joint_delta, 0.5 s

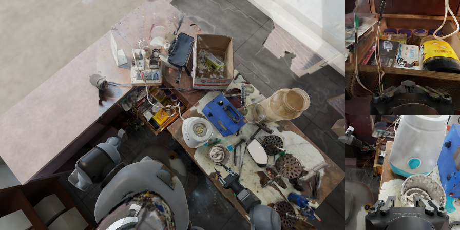R joints -141 17 91 131 31 -11 -48, 272 -205 131, 21 62 -76, 98 -16 14, 37. L joints 94 -76 -41 -60 -17 -30 20, 203 389 -289, 85 -2 -53, -2 -100 0, 0. Camera 196 46 1000, 16 13 -98, 63 -78 0

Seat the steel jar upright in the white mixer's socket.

R488442453494502496578493 L439509536501501528460500
